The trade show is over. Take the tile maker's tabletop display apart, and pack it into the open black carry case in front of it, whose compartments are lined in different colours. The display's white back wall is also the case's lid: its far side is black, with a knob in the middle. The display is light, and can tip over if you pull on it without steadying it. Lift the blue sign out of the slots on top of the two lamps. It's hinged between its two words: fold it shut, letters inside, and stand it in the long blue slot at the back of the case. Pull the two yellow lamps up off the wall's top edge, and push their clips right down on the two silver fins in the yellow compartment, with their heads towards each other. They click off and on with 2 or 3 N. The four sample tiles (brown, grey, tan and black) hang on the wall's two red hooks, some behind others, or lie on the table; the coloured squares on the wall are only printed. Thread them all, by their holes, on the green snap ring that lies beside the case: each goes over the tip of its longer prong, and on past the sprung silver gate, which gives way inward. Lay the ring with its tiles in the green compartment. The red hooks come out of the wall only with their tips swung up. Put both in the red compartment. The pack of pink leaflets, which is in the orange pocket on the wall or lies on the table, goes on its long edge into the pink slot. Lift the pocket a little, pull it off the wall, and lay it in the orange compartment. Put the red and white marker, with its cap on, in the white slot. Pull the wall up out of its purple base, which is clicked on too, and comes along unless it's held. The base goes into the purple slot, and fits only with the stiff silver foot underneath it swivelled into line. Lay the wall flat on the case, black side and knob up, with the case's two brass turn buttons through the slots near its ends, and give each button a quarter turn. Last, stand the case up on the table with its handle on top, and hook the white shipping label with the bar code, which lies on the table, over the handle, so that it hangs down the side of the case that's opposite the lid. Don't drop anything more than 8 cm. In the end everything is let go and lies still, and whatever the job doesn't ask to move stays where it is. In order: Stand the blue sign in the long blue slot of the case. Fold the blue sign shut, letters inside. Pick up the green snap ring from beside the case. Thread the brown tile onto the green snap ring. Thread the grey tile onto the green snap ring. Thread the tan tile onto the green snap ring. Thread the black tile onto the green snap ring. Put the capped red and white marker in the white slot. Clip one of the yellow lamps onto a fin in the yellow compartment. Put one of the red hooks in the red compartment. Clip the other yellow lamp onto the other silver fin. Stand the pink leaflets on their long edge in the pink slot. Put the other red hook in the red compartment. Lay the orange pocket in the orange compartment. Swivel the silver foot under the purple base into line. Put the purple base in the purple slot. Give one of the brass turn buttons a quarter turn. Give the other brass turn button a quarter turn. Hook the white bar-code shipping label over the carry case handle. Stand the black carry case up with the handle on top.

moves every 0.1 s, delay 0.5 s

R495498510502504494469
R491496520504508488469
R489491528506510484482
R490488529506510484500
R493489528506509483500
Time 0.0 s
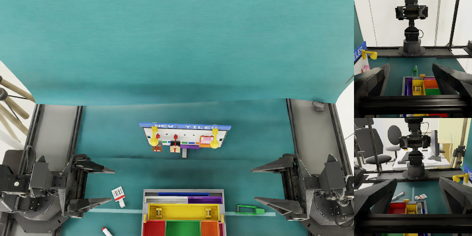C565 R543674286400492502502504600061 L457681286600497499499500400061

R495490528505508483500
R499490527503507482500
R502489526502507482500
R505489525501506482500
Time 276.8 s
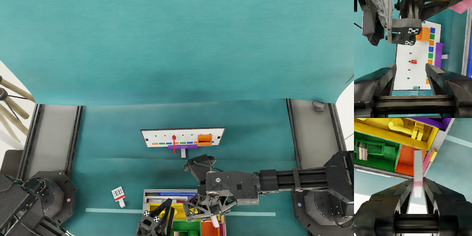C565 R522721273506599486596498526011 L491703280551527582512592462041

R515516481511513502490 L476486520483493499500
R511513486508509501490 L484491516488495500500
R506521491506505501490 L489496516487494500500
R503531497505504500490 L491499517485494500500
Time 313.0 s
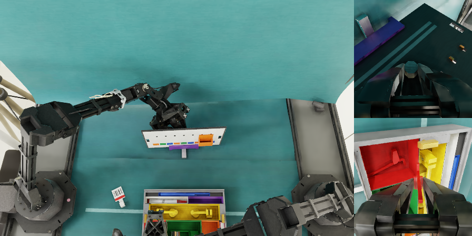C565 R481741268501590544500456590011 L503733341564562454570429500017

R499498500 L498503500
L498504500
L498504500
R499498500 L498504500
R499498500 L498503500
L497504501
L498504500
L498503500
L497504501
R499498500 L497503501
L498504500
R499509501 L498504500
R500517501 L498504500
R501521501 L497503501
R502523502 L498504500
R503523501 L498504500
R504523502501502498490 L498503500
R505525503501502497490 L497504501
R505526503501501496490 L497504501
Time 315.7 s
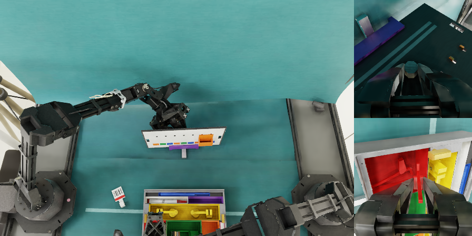C565 R479747267498590543501457590011 L503733341564562454570429500017

R506517503501501496490 L498504500
R506517503501501497490 L498504500
R505512502501501497490 L497504501
R502507502 L498504500
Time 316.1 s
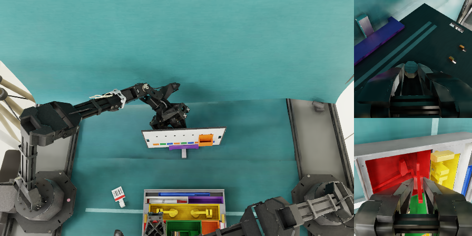C565 R479749267498590543501457590011 L503733341564562454570429500017

R501504501 L498504500
L498504500
R499498500 L497503501
L498503500
R499498500 L498504500
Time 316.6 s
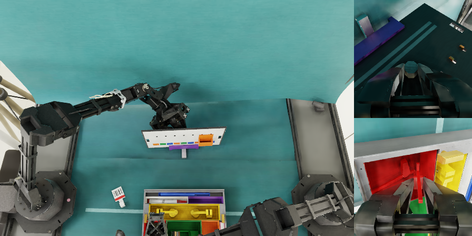C565 R481753268501590544500456590011 L503733341564562454570429500017

R499498500 L498504500
L497504501
L498503500
L498503500
L498504500
L498504500
L498503500
L498503500
L498503500
L497503501
L497504501
L498504500
R500500500500500500514 L498504500
R500500500500500500510 L498503500
R500500500500500500507 L498503500
L498504500
L498503500
L498503500
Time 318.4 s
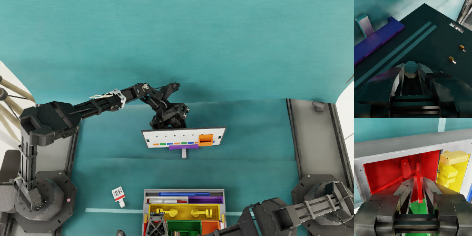C565 R481753268501590544500456590013 L503733341564562454570429500017

L498503500
L498503500
R500487494 L498503500
R500474487 L497503501
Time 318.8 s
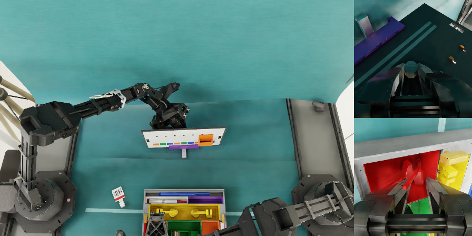C565 R481753268501590544500456590021 L503733341564562454570429500017

R500465482 L498504500
R501462479500499501500 L498503500
R507468488503503507540 L498503500
R511474500506506512540 L498504500
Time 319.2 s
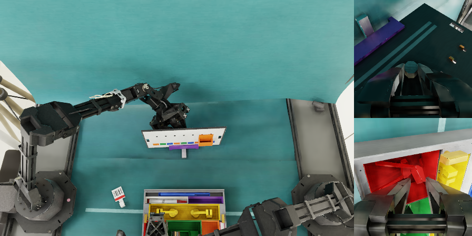C565 R481752268502590544500456590021 L503733341564562454570429500017

R515482513508509516526 L498503500
R517489521510509516506 L498503500
R518494524510509516500 L498503500
R518496524510509516500 L498504500
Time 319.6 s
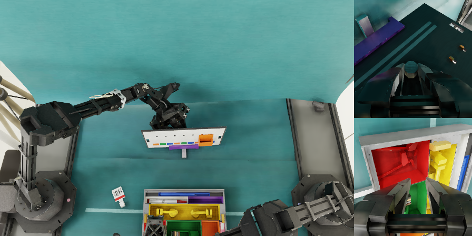C565 R481742264501589545503455589034 L503733341564562454570429500017

R518496523510509516500 L498504500
R519497522510509516500 L498503500
R519497523510508516500 L498503500
R519497523510508515500 L498503500
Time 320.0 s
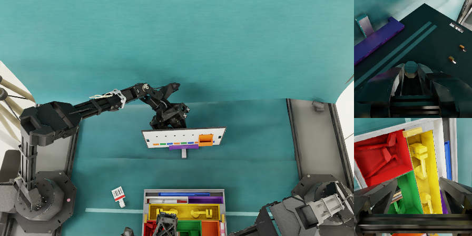C565 R486737271491583555525449582060 L503733341564562454570429500017

R519497523511509515500 L497504500
R519498523511509515500 L498504500
R520499524511509514500 L498504500
R520499524511509514500 L498503500
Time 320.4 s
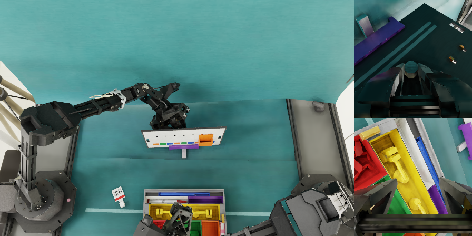C565 R492736280483574565548448571060 L503733341564562454570429500017

R520498525511509514500 L498504500
R521498526511510514500 L497504501
R521498527511510514500 L498504500
R521498529511510514500 L498504500
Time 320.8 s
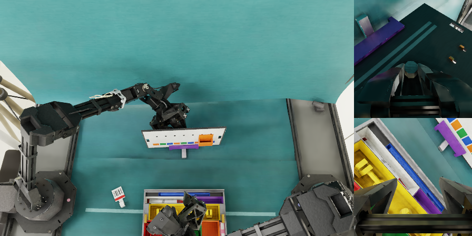C565 R498735288479562576567452557060 L503733341564562454570429500017

R521499529511511514500 L498504500
R522499530511511514500 L498504500
R522499529511511514500 L498503500
R523501529512511513500 L498504500
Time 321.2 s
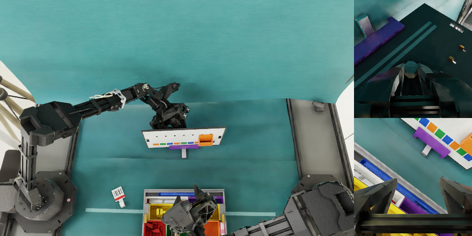C565 R504734296478548585582462543060 L503733341564562454570429500017

R523502529512511512500 L497503501
R523504529512511511500 L498503500
R522506529510510509500 L498504500
R519507529509509507500 L498504500
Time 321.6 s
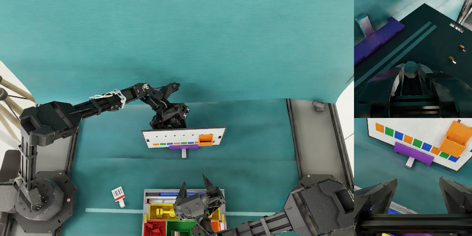C565 R509732305482535592594478527060 L503733341564562454570429500017

R517507526508507505500 L498504500
R512508521506504501500 L498503500
R509509518504502498500 L497503501
R507510515503501496500 L497503501
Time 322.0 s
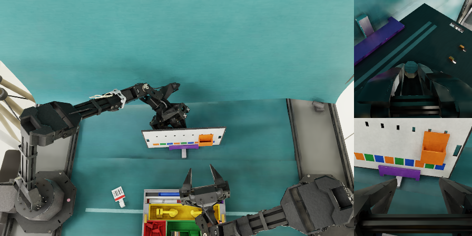C565 R515730314490522597599496511060 L503733341564562454570429500017

R506510513502500496500 L498504500
R506510511502500496500 L498503500
R505510510502499496500 L498503500
R506510510502500496500 L497504501
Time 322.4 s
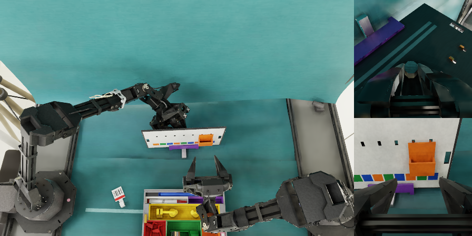C565 R518730321495516599600504505060 L503733341564562454570429500017

R506510510502500496500 L497503501
R506509507502500496500 L497503501
R506509504501500495500 L498504500
R506509503501500495500 L498503500
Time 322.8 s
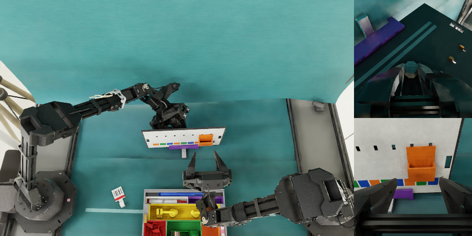C565 R518730325495515599600505504060 L503733341564562454570429500017

R506509502501500495500 L498504500
R506509502502500496500 L497503501
R506509502502500496500 L498504500
R505506502501500496500 L498504500
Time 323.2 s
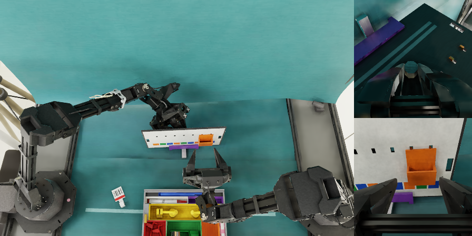C565 R518730327495515599600505504060 L503733341564562454570429500017

R503503501 L498503500
R502502501 L498503500
L497504501
L498504500
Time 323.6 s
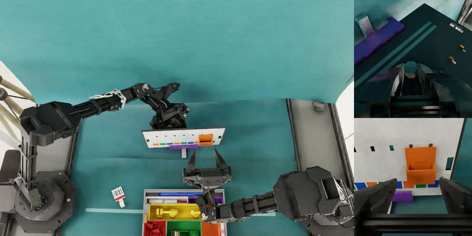C565 R519732327495514599600503504060 L503733341564562454570429500017

L498503500
L498503500
R500502506 L498504500
R500502511 L498504500
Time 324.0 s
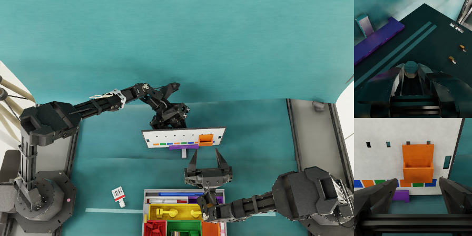C565 R519733327496514599600501504060 L503733341564562454570429500017

R500503511 L498503500
R500503511 L498503500
R499503508 L498503500
R499503508 L497503501
R500503508 L497504500
R500502506 L498504500
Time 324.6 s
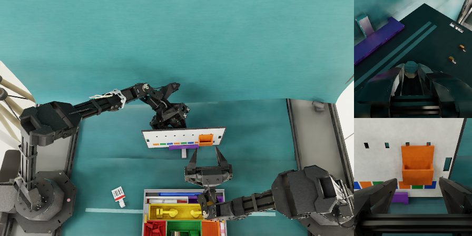C565 R520733330496514599600500504060 L503733341564562454570429500017

R500502504 L498503500
R499502504 L497504500
R499502503 L498503500
R500502503 L498503500
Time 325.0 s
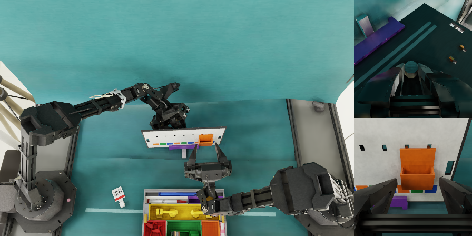C565 R519734333496514599600500504060 L503733341564562454570429500017

L497503501
L497504500
L498503500
L498503500
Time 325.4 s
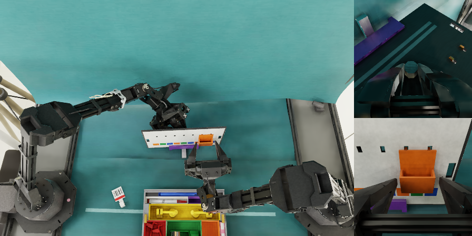C565 R519734335496514599600499504060 L503733341564562454570429500017

L498503500
L497503501
R500500499500499500475 L498503500
R500500499500499500475 L498503500
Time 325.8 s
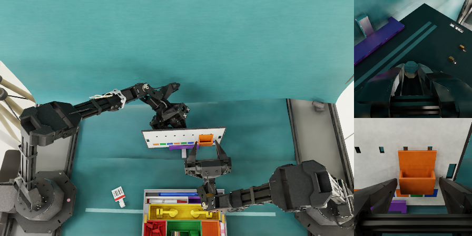C565 R519734335496514599600500504060 L503733341564562454570428500017

R500500499500500500486 L498504500
R500499500500500500488 L498503500
R499500499500500500488 L498503500
R500500500500500500488 L497504501
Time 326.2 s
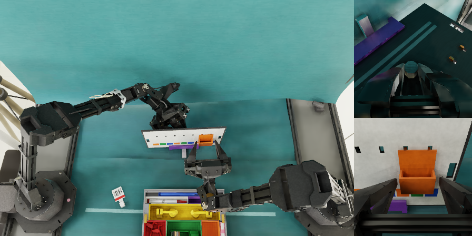C565 R519735335496514599600500504049 L503733341564562454570428500017

L498503500
L498503500
L498504500
L498503500
L497504501
L498504500
L498504500
L498504500
L498504500
L497504500
L498504500
L498503500
L497503501
L497504500
L498503500
L498504500
L498503500
L497503501
R499498500 L497503501
R499496500 L498503500
R500496500 L498503500
R499495500 L498503500
R499495500 L498503500
R499495499 L498503500
R500494500 L498504500
R499493500 L497503501
R499493500 L498503500
R499494500 L498503500
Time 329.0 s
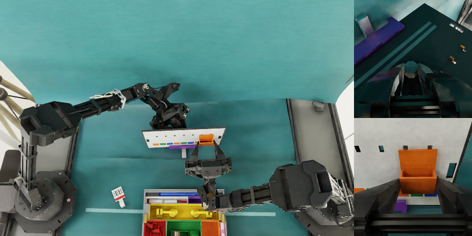C565 R519735335495514599600500505047 L503733341564562454570428500017

R500494500 L498504500
R500494500 L497504501
R500494500 L497504501
R500496500 L498504500
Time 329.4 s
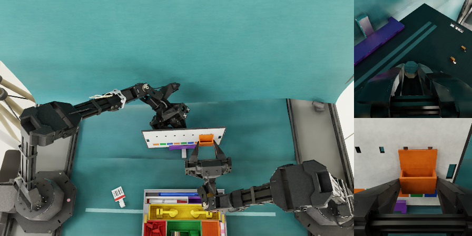C565 R519734335495514599600499505047 L503733341564562454570428500017

R500500500 L498504500
L497503501
L498503500
L498503500
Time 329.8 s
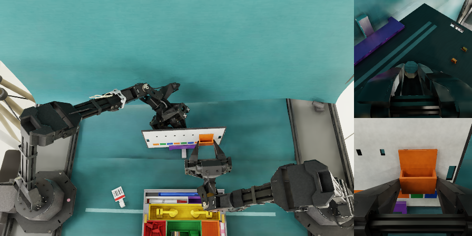C565 R519733335495514599600500505047 L503733341564562454570428500017

R500499497 L498504500
R500500495 L498503500
R500500493 L498503500
R500500490 L497504501
R500500489 L497503501
R500500488 L497503501
R500500487 L497503502
R499500486 L496504504
R499500485 L496504505
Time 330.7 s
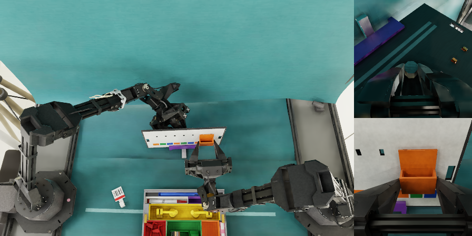C565 R520733335496514599600500504047 L503733341563562454570428499017

R499500486 L495504506
R499500489 L495504506
R499501493 L495503506
R499501495 L495503506
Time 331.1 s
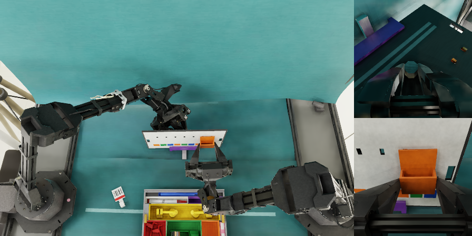C565 R520733332496514599600499504047 L504733340563562453570428499017

R499501497 L495504506
R498501497 L495504506
R499501498 L495504506
R498501497 L495503506
